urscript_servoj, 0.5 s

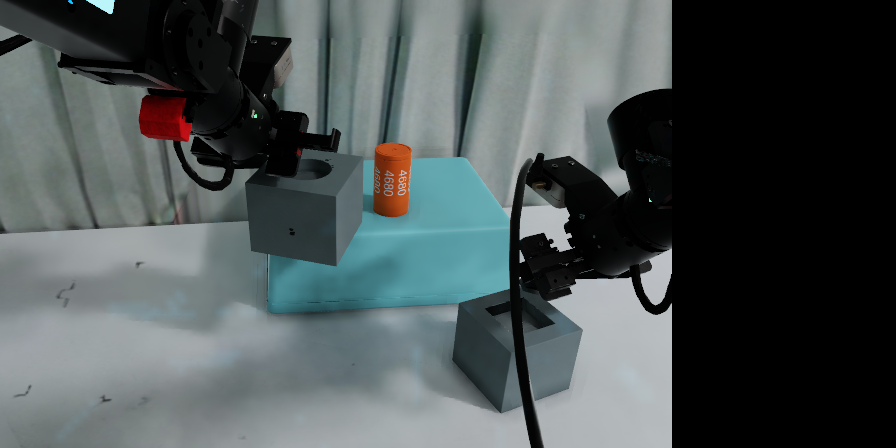R joints -1 103 52 -1 -13 -15, 425 -221 122, 60 21 -77, -33 94 0, 54. L joints -21 109 81 -11 1 2, 497 57 228, 70 -30 -65, 39 92 0, 25. Camera -83 39 470, 88 -7 -48, -8 -100 0
servoj([-0.0108, 1.7972, 0.9031, -0.0111, -0.2235, -0.2648]) # right
rq_move(112) # right
servoj([-0.3663, 1.9106, 1.4053, -0.1982, 0.0234, 0.0273]) # left
rq_move(189) # left

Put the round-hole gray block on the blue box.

rq_move(113) # right
servoj([-0.3375, 2.1249, 1.7183, -0.3305, -0.1017, -0.0770]) # left
rq_move(255) # left
